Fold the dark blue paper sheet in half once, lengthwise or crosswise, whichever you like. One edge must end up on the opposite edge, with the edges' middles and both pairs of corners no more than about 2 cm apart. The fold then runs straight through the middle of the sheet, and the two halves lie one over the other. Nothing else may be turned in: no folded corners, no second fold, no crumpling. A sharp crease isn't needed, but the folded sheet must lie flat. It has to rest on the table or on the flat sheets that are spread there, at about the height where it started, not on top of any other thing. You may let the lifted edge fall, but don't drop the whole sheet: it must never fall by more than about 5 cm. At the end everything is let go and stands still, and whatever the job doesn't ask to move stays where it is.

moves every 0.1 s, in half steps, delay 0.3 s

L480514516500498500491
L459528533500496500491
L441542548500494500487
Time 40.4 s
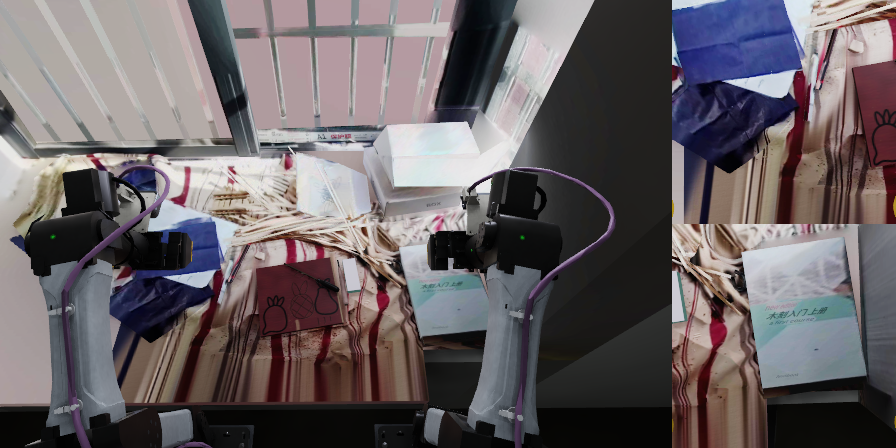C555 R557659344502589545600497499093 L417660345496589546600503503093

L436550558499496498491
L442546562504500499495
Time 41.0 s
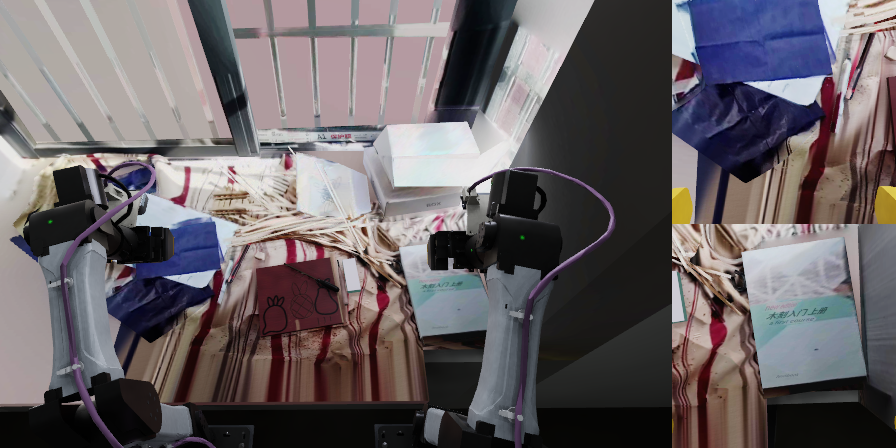C555 R557659344502589545600497499093 L406669352493591542600503509075

L445550559506502498491
L446550556506502498495
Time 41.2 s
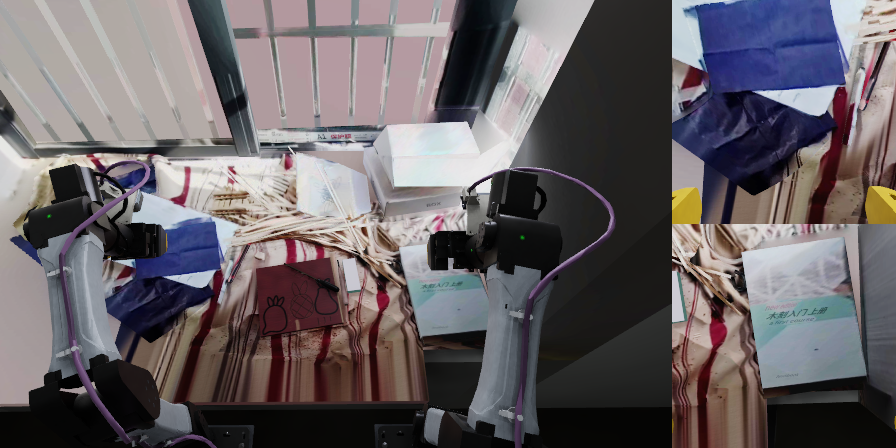C555 R557659344502589545600497499093 L401672356493591542599503511068

L446554556506502498491
L448554556507500497491
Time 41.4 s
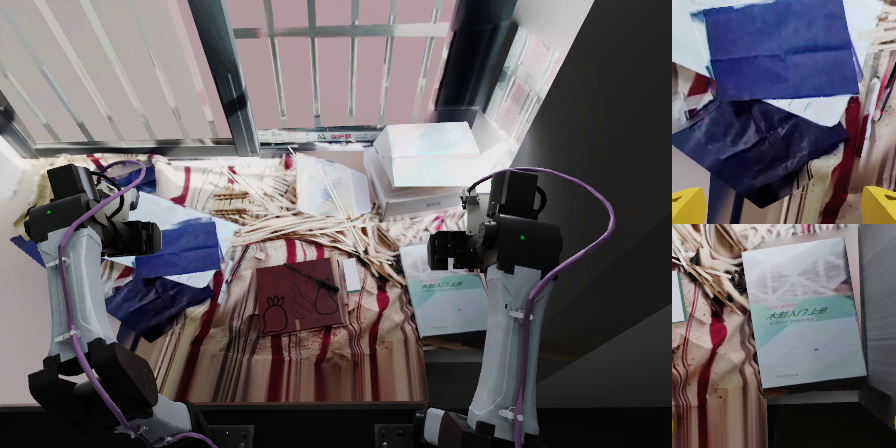C555 R557659344502589545600497499093 L397676359492591541599503512062

L449554553507500497495
L449558553506500498490
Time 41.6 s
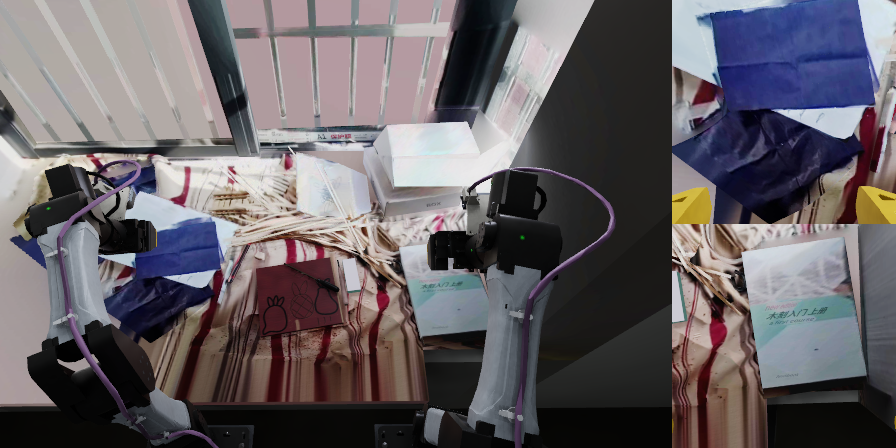C555 R557659344502589545600497499093 L392681363492591541599503513058

L449562553506500498491
L451562551506500498495
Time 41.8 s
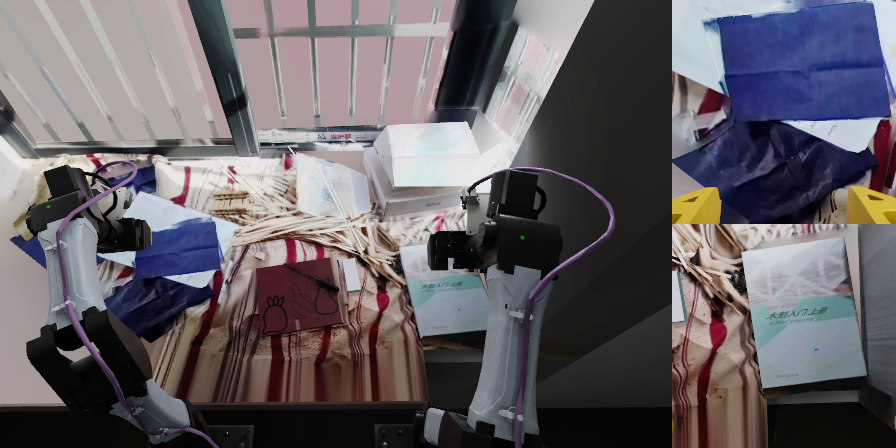C555 R557659344502589545600497499093 L388685366492591541599503514052

L451562551506500500491
L451560551509500501491
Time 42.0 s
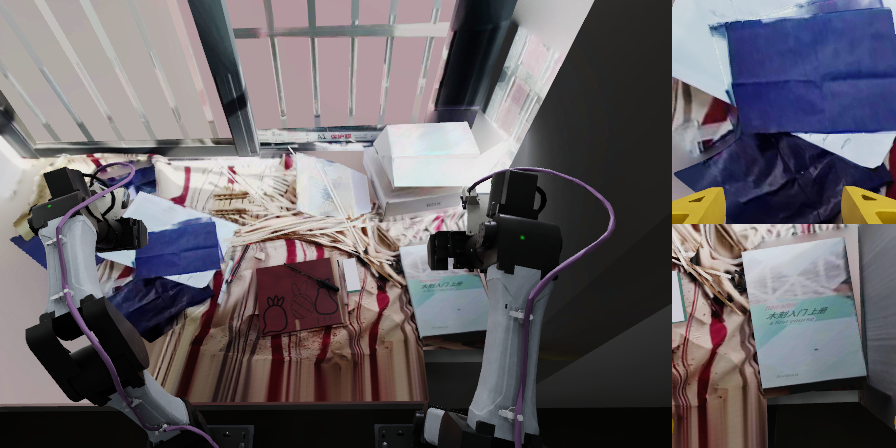C555 R557659344502589545600497499093 L384690370492591540599502515045

L453558550509500501495
L454562547508498499491
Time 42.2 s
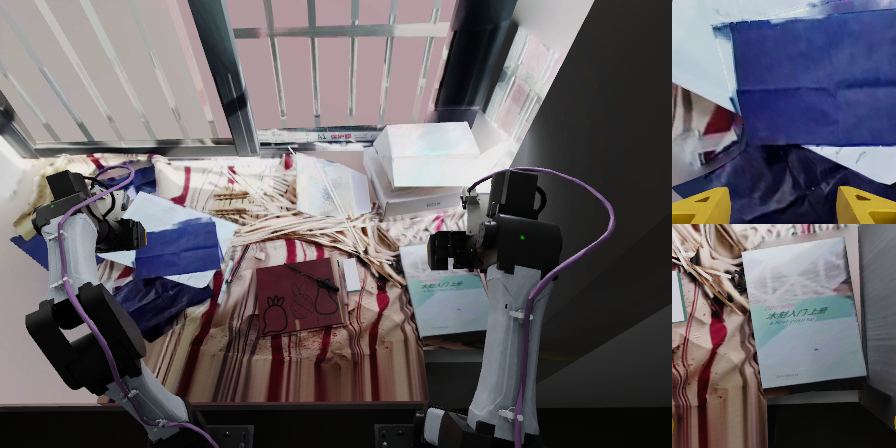C555 R557659344502589545600497499093 L381696372492592539599502516041

L457562544506498500491
L462554540508500499495
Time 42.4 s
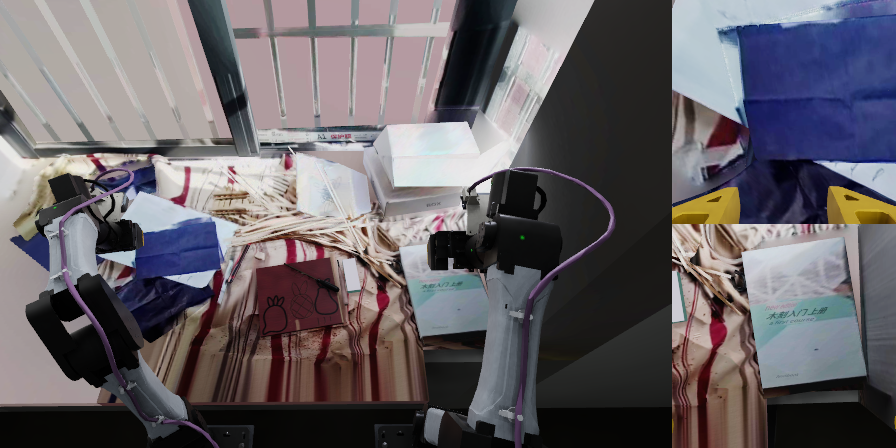C555 R557659344502589545600497499093 L378701375491592539598502517034

L467542536509500501500
L470530533509500501500
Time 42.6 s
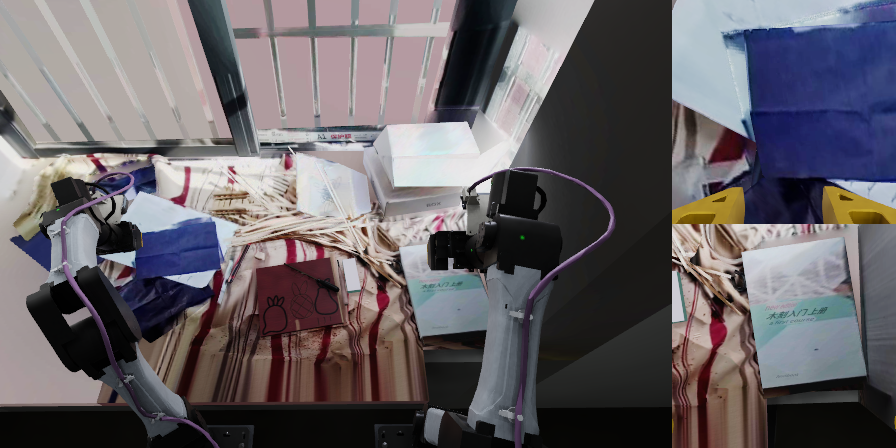C555 R557659344502589545600497499093 L375707378491592539598502519028

L474524529509500501500
L479522525509502501500
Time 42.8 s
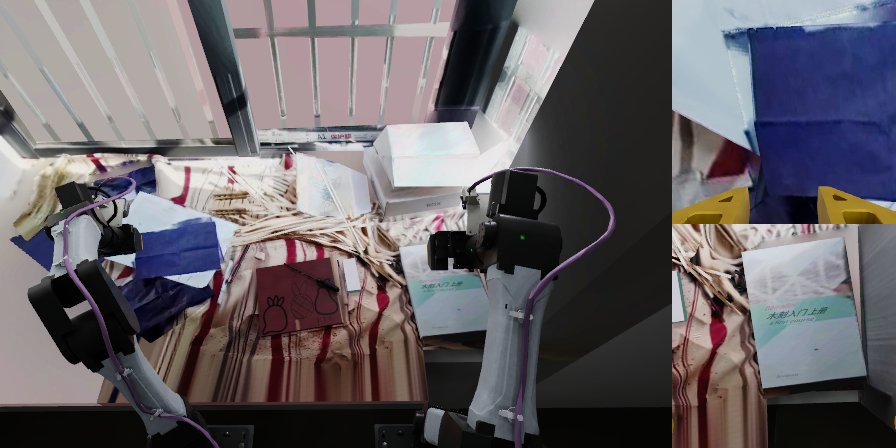C555 R557659344502589545600497499093 L373712379491592538598502519026

L481516522508502499500
L482516520506502500500
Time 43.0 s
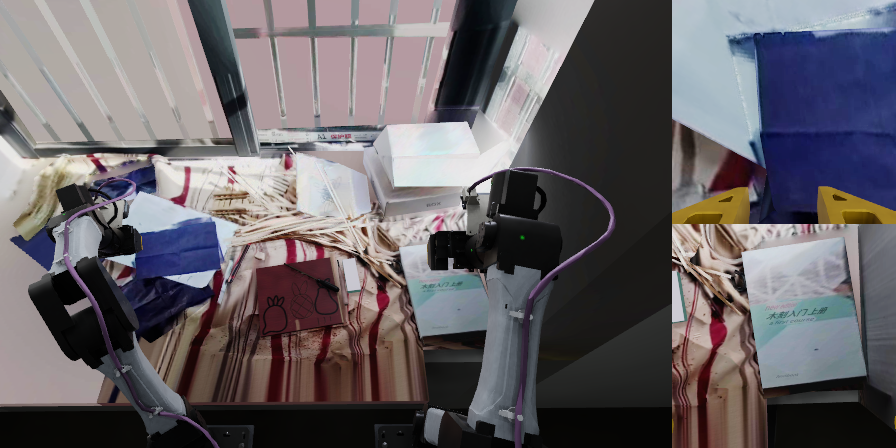C555 R557659344502589545600497499093 L371715381491592538598502520026

L485520516
L485520518506502498500
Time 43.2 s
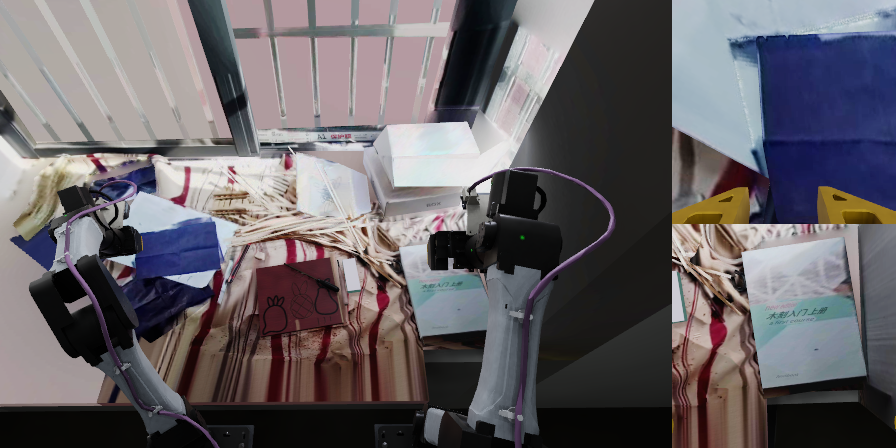C555 R557659344502589545600497499093 L370717382490592539598502520026

L485516518506502500500
L487510518506502500500
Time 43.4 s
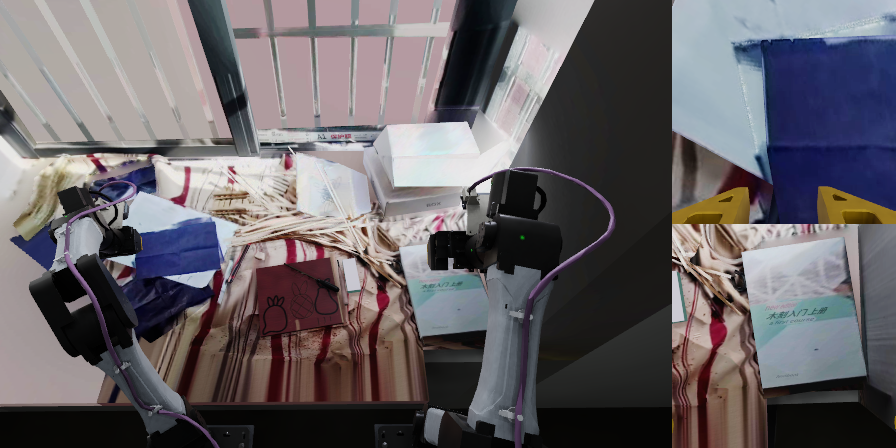C555 R557659344502589545600497499093 L369718382490591539598502520026

L489506515506502500500
L492504512506502498500
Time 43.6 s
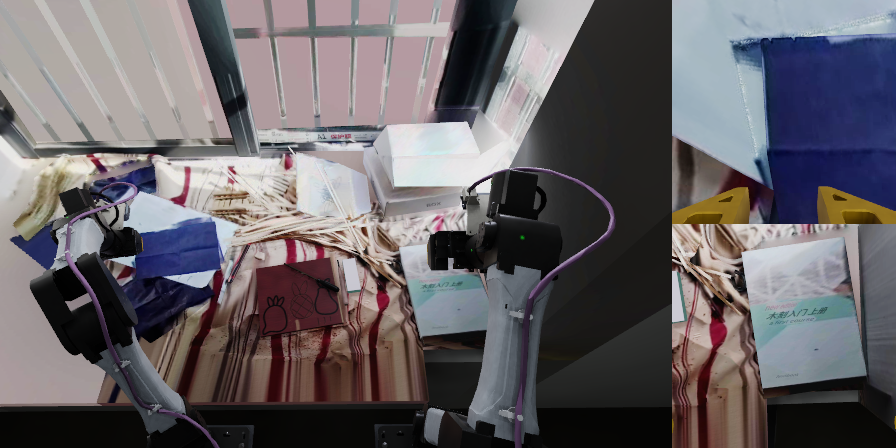C555 R557659344502589545600497499093 L369720382490592539598502520026

L492504512
L493506509
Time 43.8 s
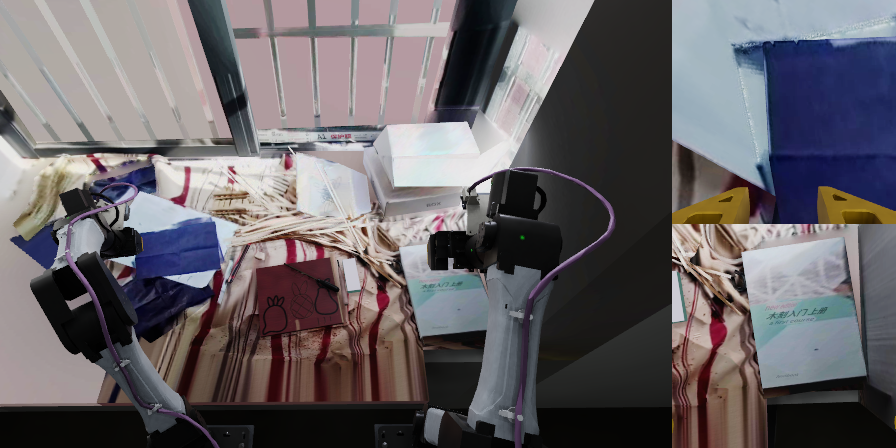C555 R557659344502589545600497499093 L369720383490591539598502520026

L493506509
L493502509
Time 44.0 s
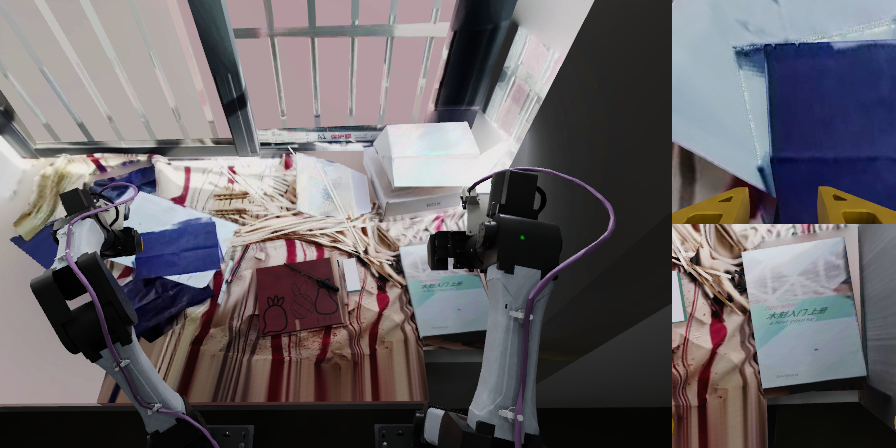C555 R557659344502589545600497499093 L368720383489591540598502520026

L495498510
L499494509
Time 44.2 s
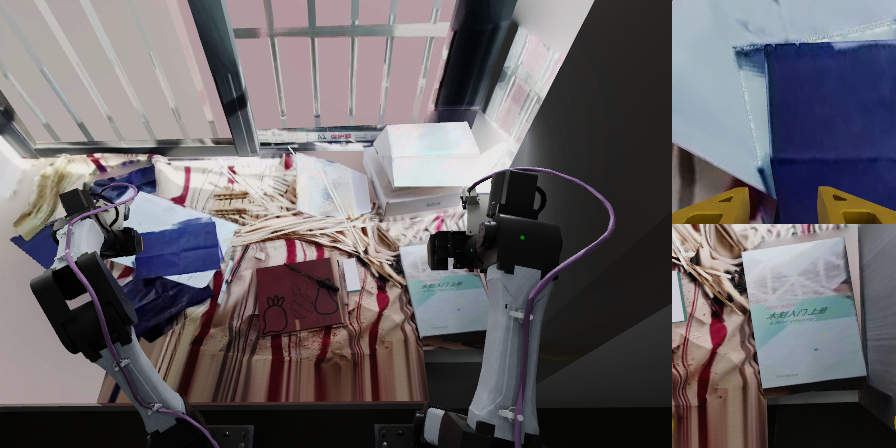C555 R557659344502589545600497499093 L368721383490591540598502520026

L500494504
hold
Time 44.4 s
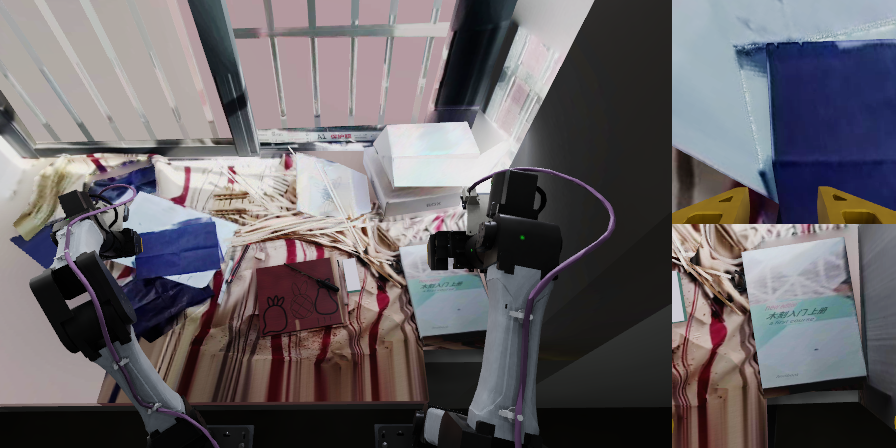C555 R557659344502589545600497499093 L368721384491591540598501520026

hold
hold
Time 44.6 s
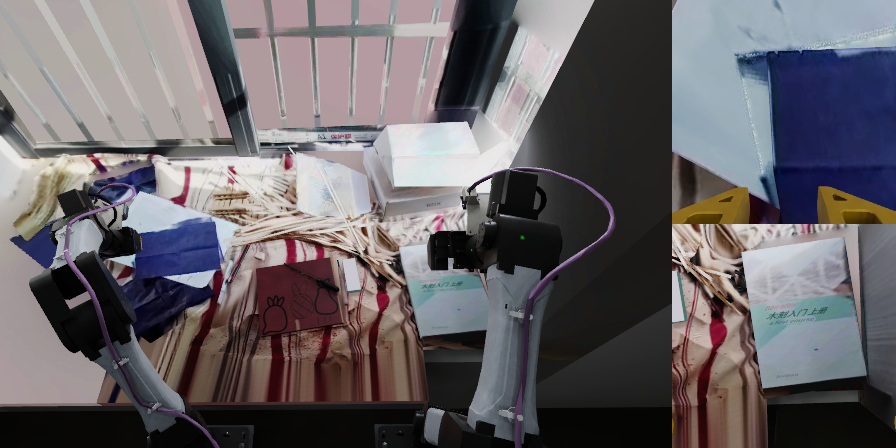C555 R557659344502589545600497499093 L367721384491590542598501520026

L496518508
L492534518
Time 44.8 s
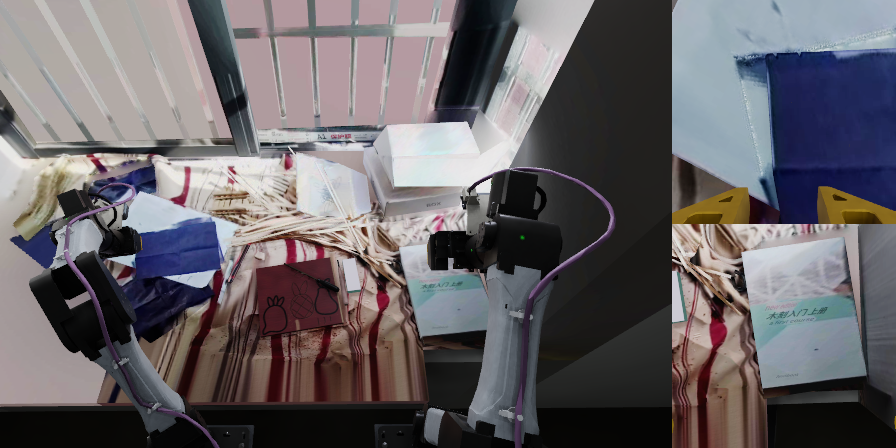C555 R557659344502589545600497499093 L367721385491590542598501520026

L489546523
L492538518
L496530512
L496520512
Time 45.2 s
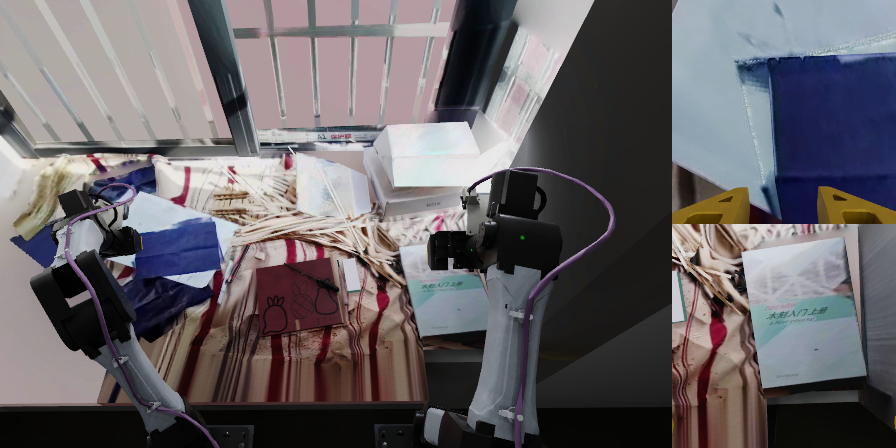C555 R557659344502589545600497499093 L367723386491590542598501519026

L497518514
L498522511
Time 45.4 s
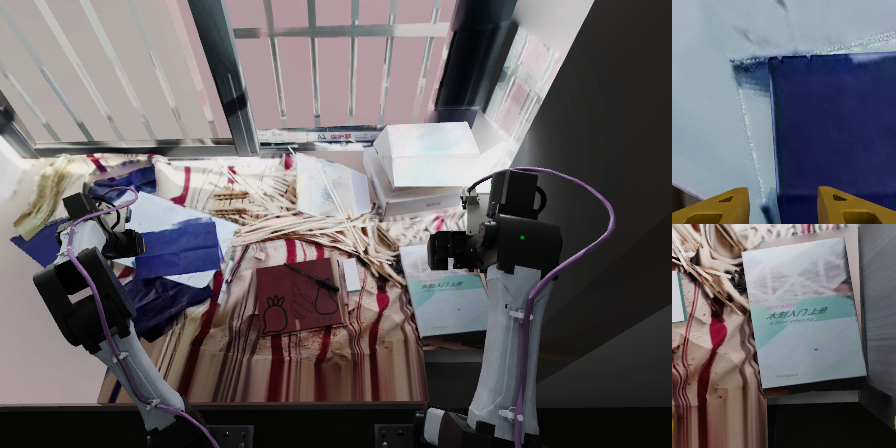C555 R557659344502589545600497499093 L366727387492591541598500519026

L501524508
L501518508
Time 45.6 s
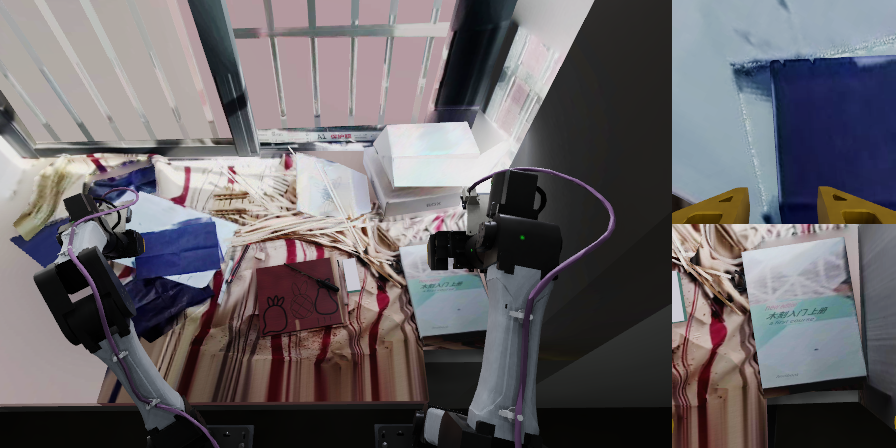C555 R557659344502589545600497499093 L366728387491591542598501519026

L502518506
L504522505
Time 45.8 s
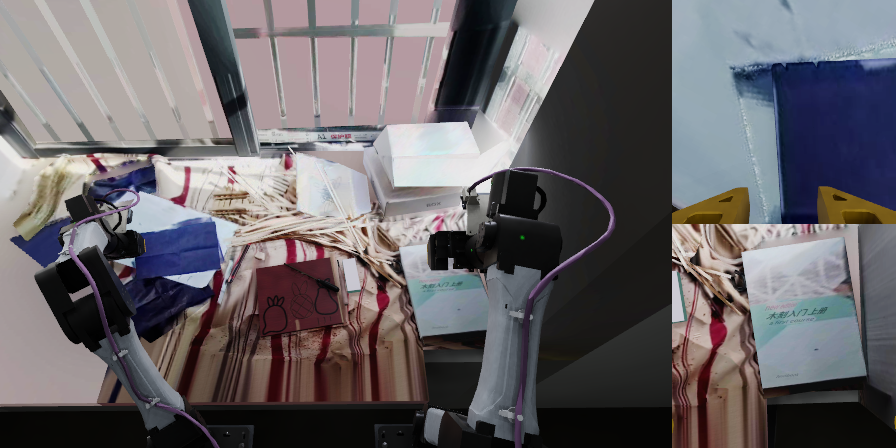C555 R557659344502589545600497499093 L365730388491590542598501519026

L503520503
L504518500
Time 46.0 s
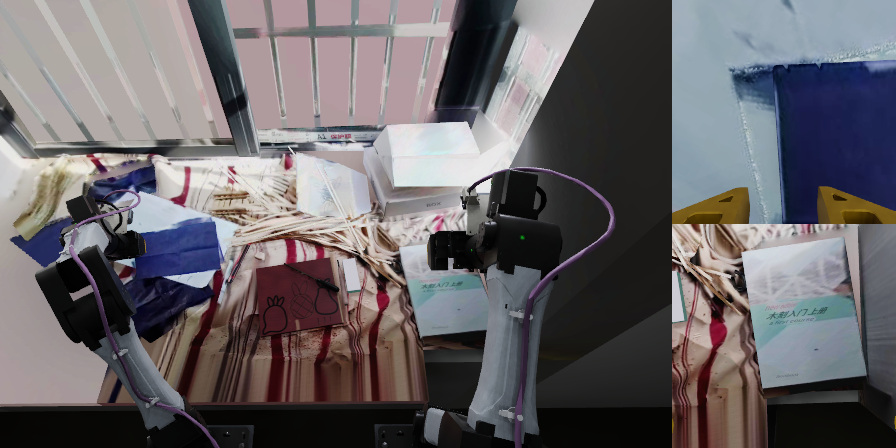C555 R557659344502589545600497499093 L365731388491590542598501519026

L508516499
L507514497
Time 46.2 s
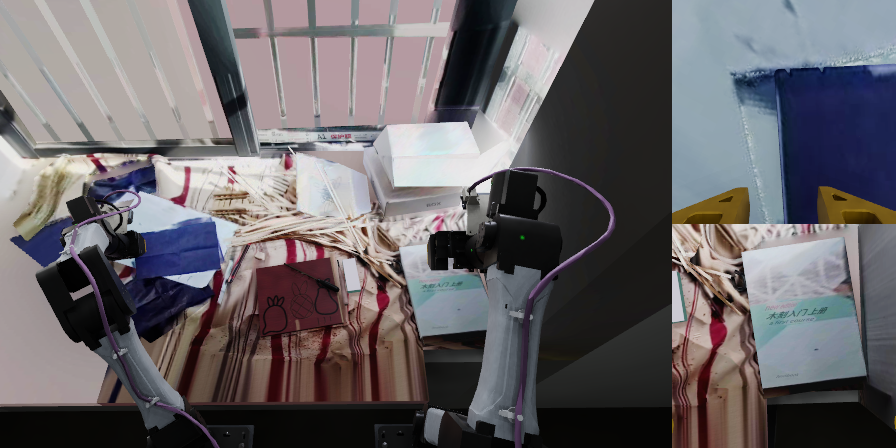C555 R557659344502589545600497499093 L365731389491590543598501519026

L507514497
L507514495
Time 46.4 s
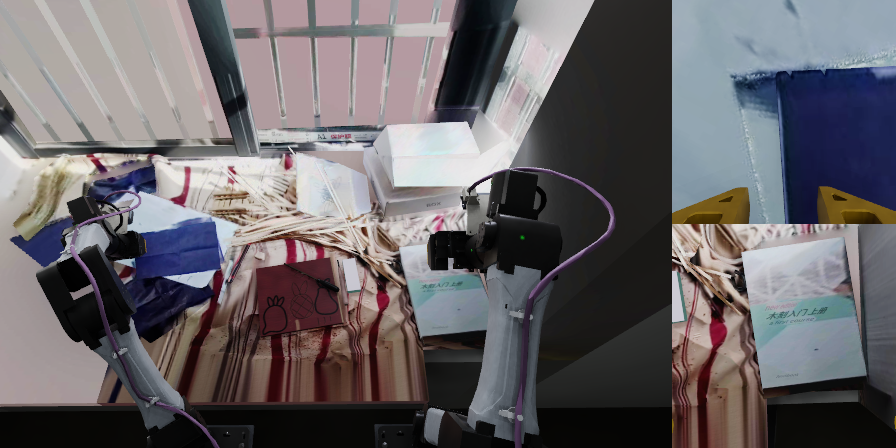C555 R557659344502589545600497499093 L364732389490590543598501519026

L507512495
L506510493
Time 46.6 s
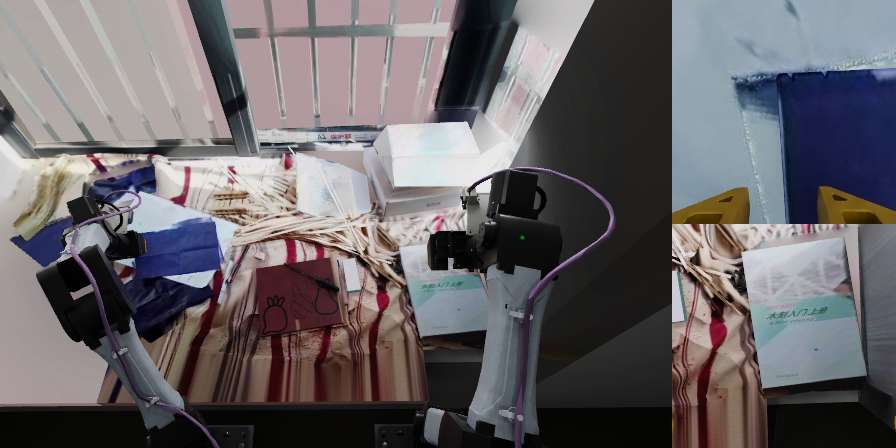C555 R557659344502589545600497499093 L364732389490590543598501519026

L504508494
L502508493
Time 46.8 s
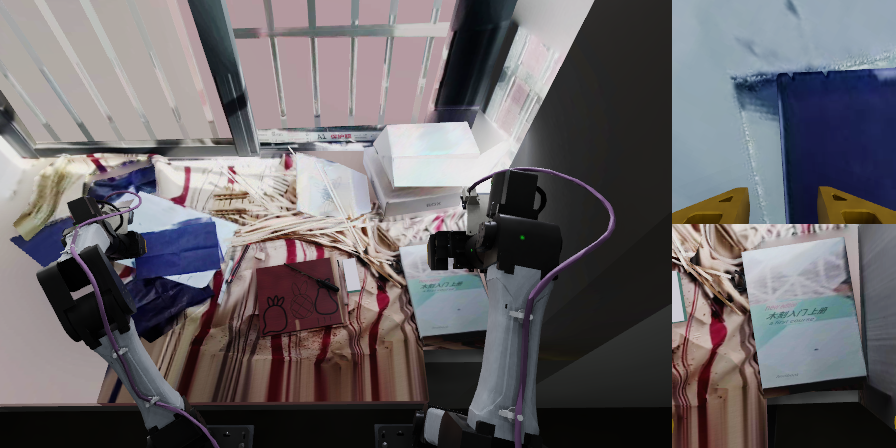C555 R557659344502589545600497499093 L364732389490590543598501519026

L500504496
hold
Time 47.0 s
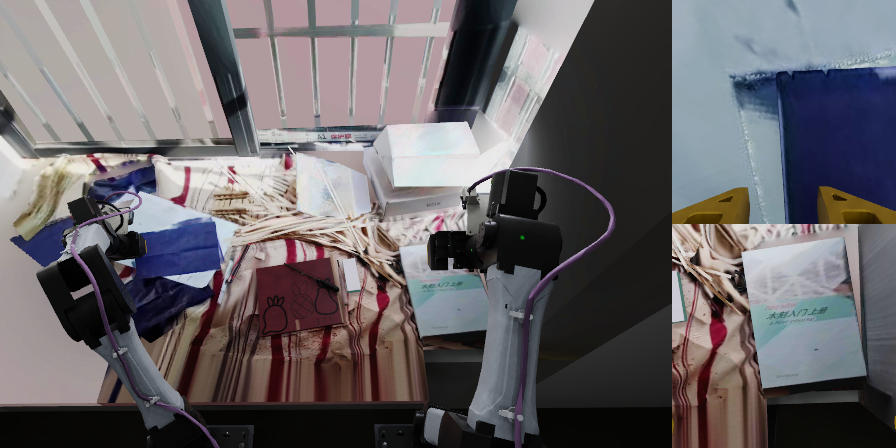C555 R557659344502589545600497499093 L364733389491590543598501519026

hold
hold
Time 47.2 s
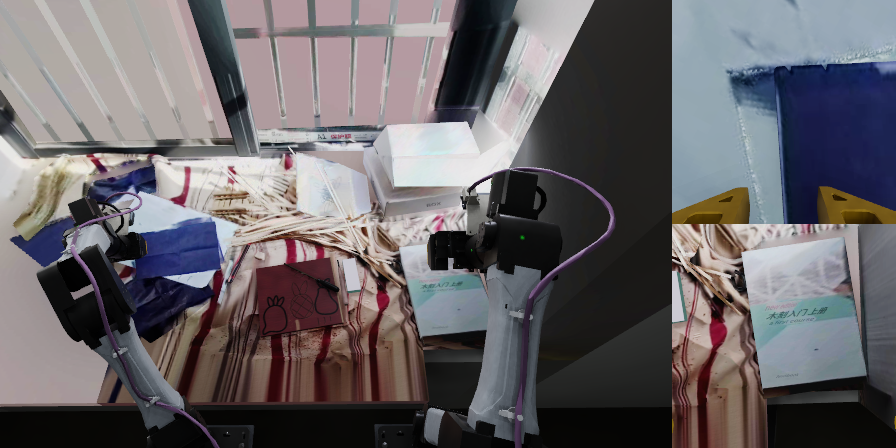C555 R557659344502589545600497499093 L365733389491590542598501519026

L499502498498498501474
L499502498498498501474
L499502498498498501491
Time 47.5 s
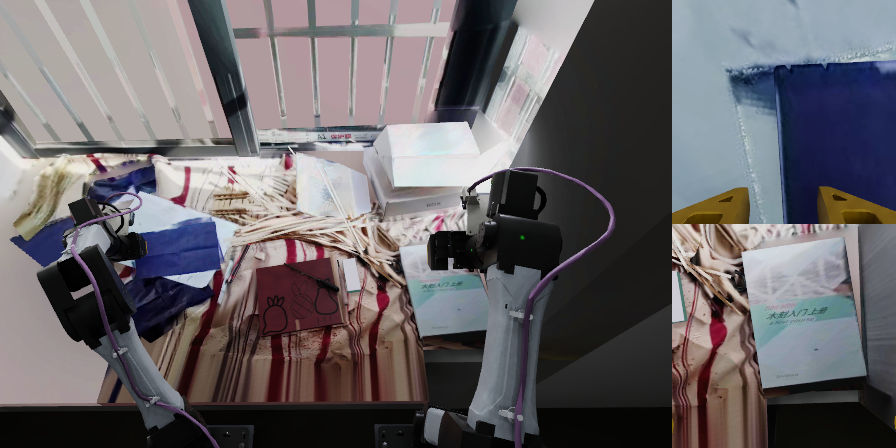C555 R557659344502589545600497499093 L365733389491590542598501520026

L499502498498500501492
L499502498498500501492
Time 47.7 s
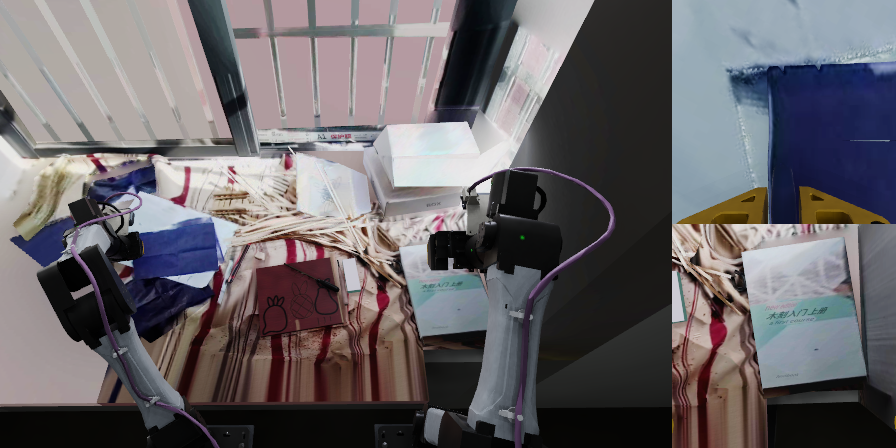C555 R557659344502589545600497499093 L365733389491590542598501520009

L499502498498500501492
L499484498499500503492
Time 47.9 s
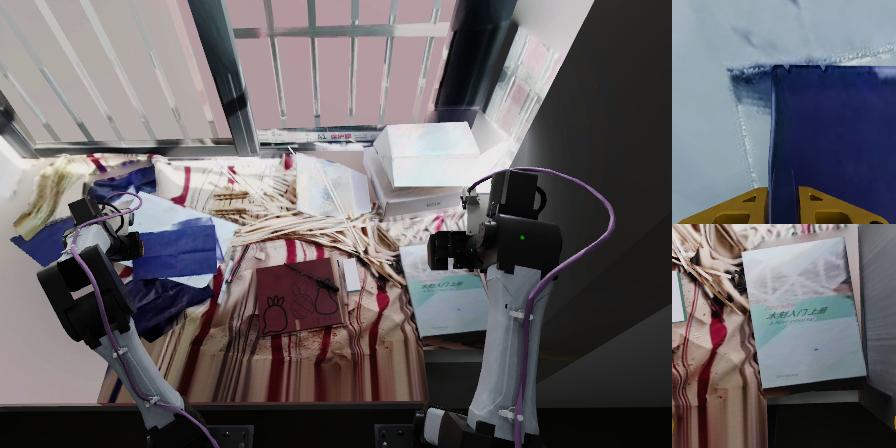C555 R557659344502589545600497499093 L365733389491590542598501520009

L497468499498500505492
L502438499497500510492
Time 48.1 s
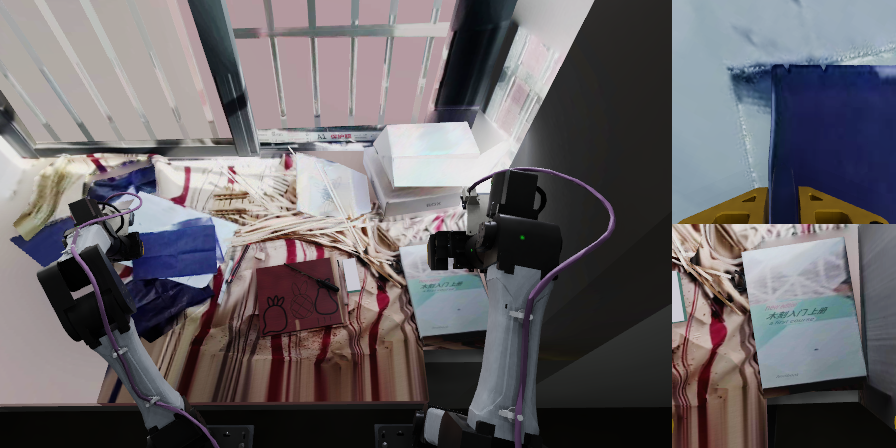C555 R557659344502589545600497499093 L365734389491590542598501520009

L507410502499500513492
L521374505498502518492
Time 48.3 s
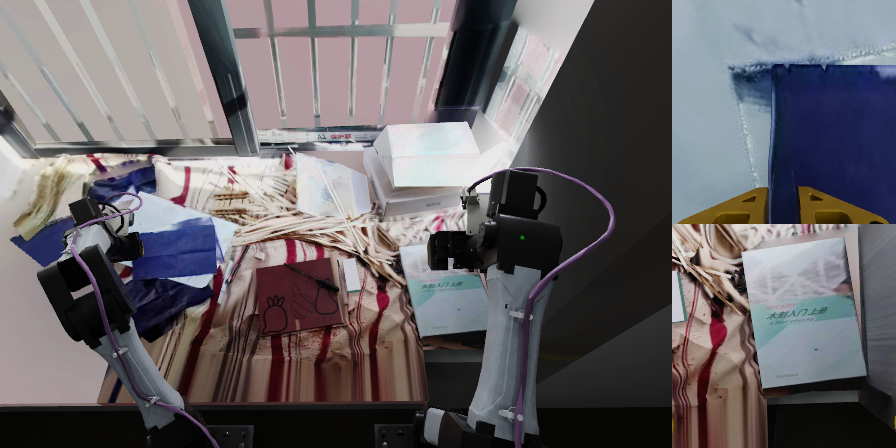C555 R557659344502589545600497499093 L364734389490590542598501521009

L533340509501502521492
L526348512505502519492
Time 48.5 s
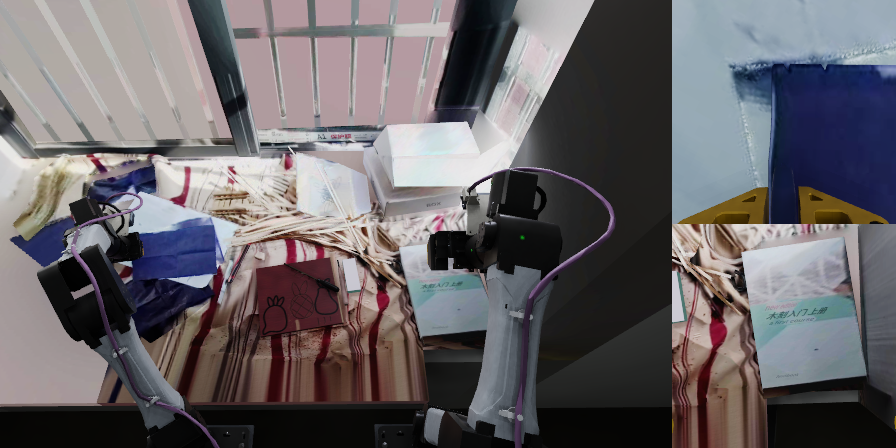C555 R557659344502589545600497499093 L364734388489591540598502521009

L544348515508500522492
L564364510504498522492
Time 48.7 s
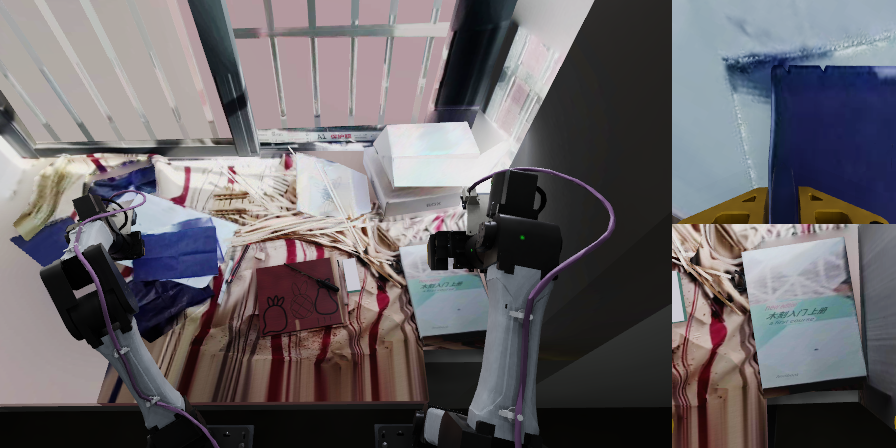C555 R557659344502589545600497499093 L366731388487592536598506520009

L583388510501496521492
L592400512503498520492
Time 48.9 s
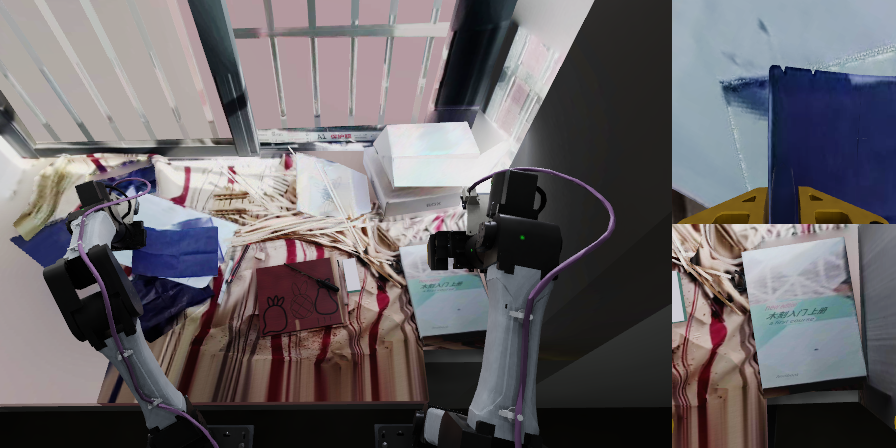C555 R557659344502589545600497499093 L369721390484591538598510518009

L583406510505496519492
L551420500506492515492
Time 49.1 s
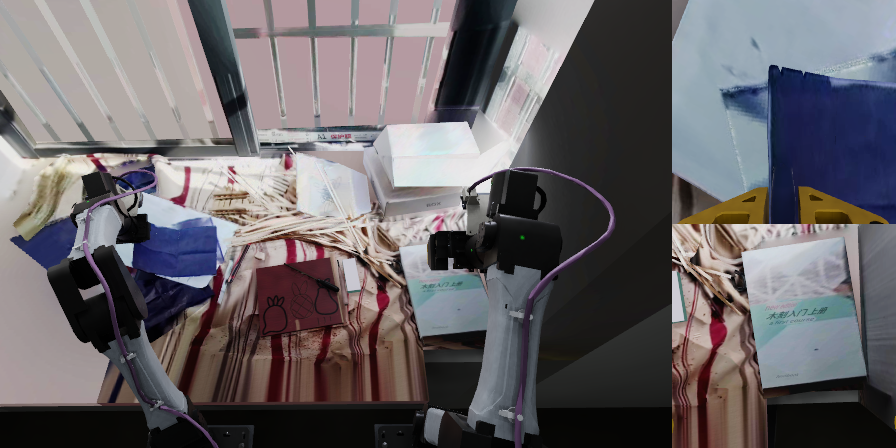C555 R557659344502589545600497499093 L374716391480591537597515518009

L547440495504492516492
L555454499504492516492
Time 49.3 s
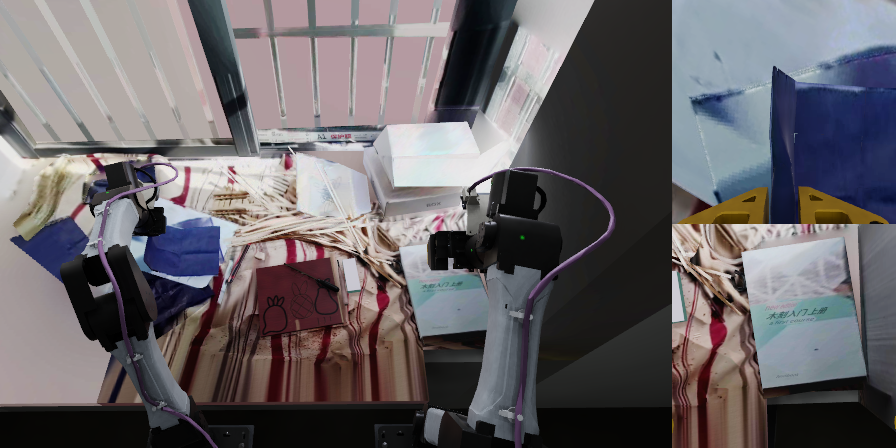C555 R557659344502589545600497499093 L383713394477590537597519515009

L568462500504492518492
L559462499506496515492
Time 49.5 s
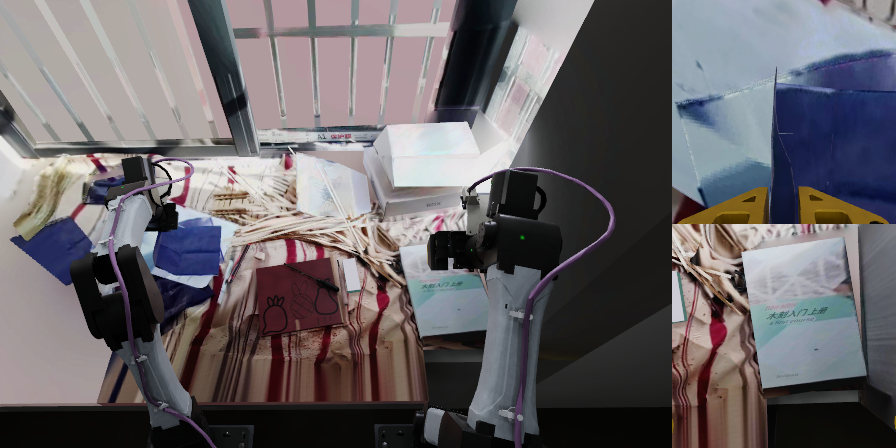C555 R557659344502589545600497499093 L389711395474590536596522515009

L554476501507494514492
L542486503509492518492
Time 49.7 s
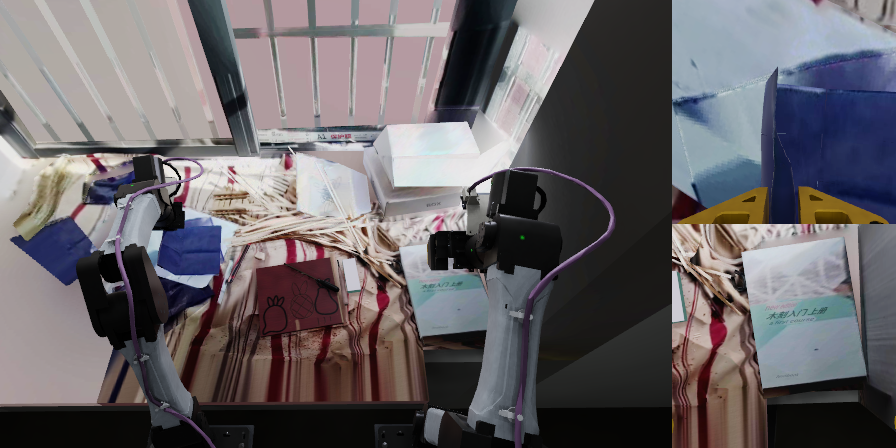C555 R557659344502589545600497499093 L393711396471589535596525516009

L544498509511492519492
L540508515511494519492
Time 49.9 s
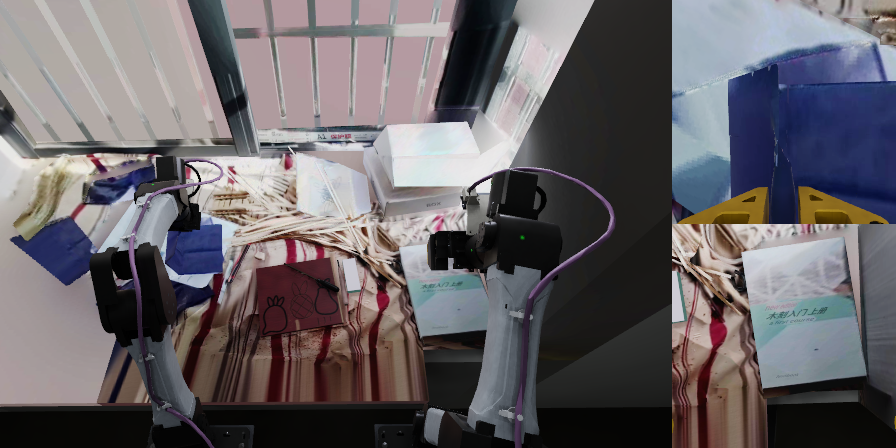C555 R557659344502589545600497499093 L401713396469589533595528513009

L535514519512496515492
L520518518511494513492
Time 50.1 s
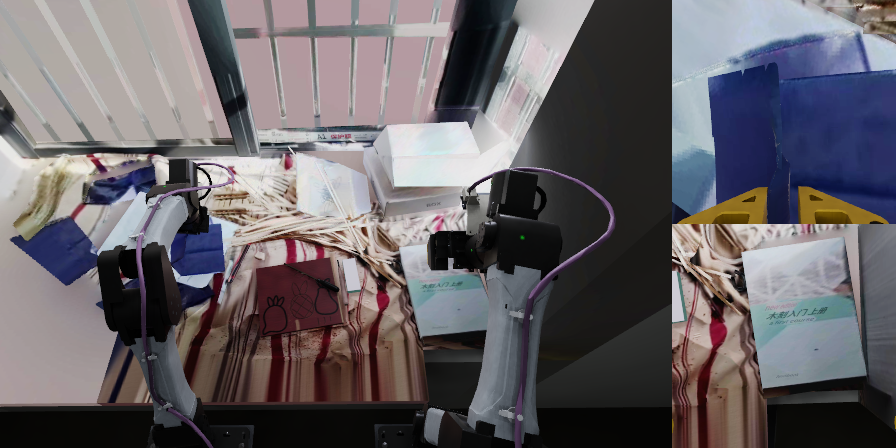C555 R557659344502589545600497499093 L404715395466589532594531514009

L507524514509494512492
L502518510508494510492
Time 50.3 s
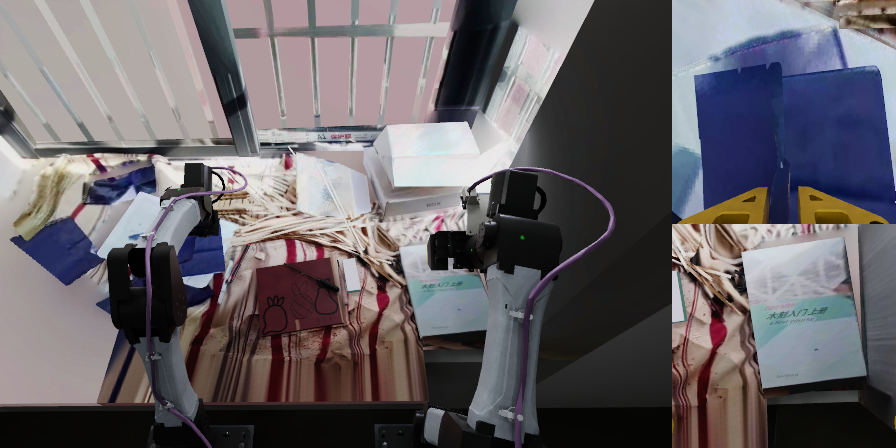C555 R557659344502589545600497499093 L409717396463587533593534514009

L502512512507496508492
L503506514508496505492
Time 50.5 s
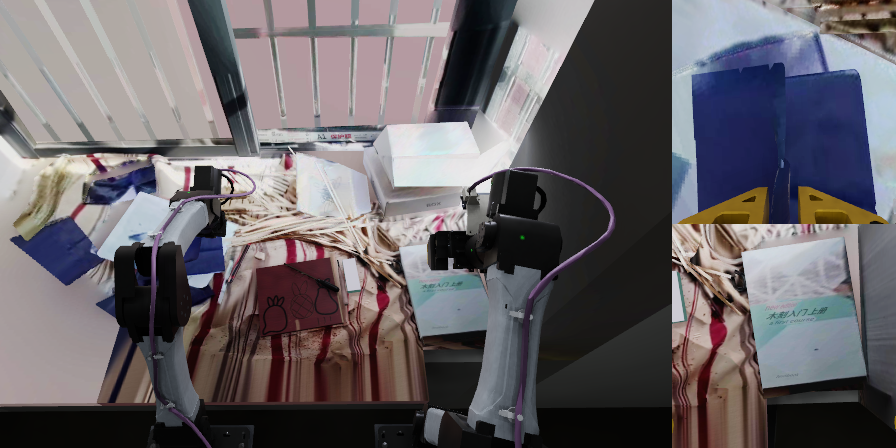C555 R557659344502589545600497499093 L411719396461586534592536514009

L503506514508496505492
L504510509506498504492
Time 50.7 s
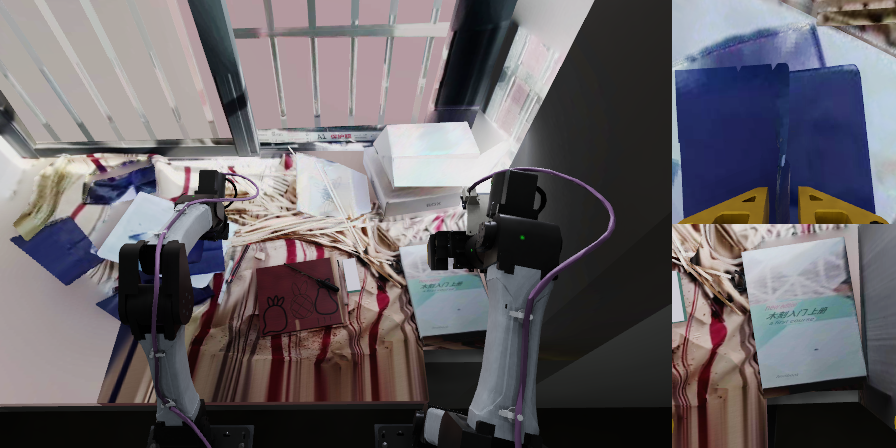C555 R557659344502589545600497499093 L412722396460585533591538515009

L505510507504498505492
L505510507504498505492
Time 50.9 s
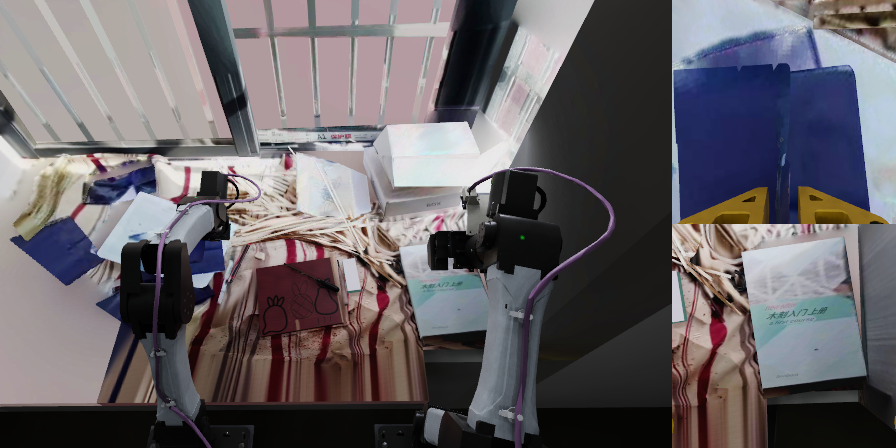C555 R557659344502589545600497499093 L412723397459585534591538516009

L505508507506498504492
L502504506505498502492
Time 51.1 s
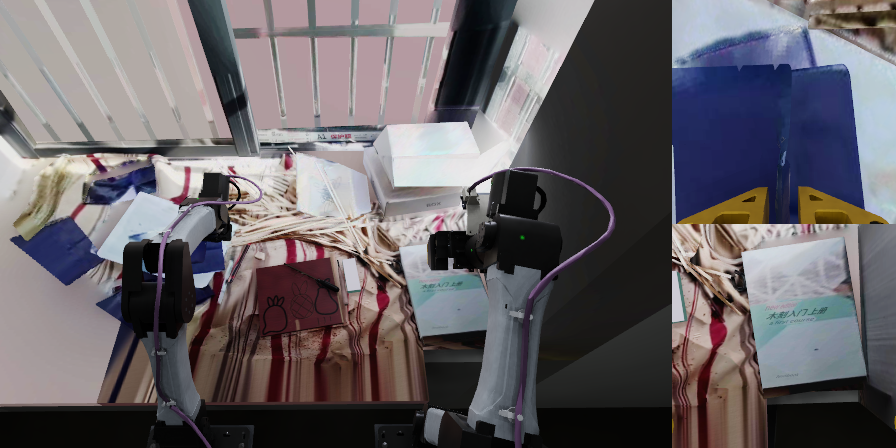C555 R557659344502589545600497499093 L413724397459585534591538516009

L498498507505498502492
L498494507505498502492
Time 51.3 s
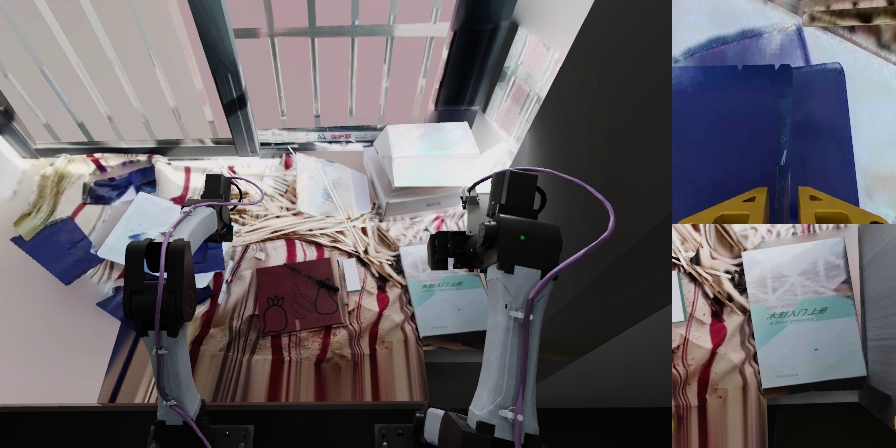C555 R557659344502589545600497499093 L413726397459584534591538516009

L498492507505498502492
L498494507
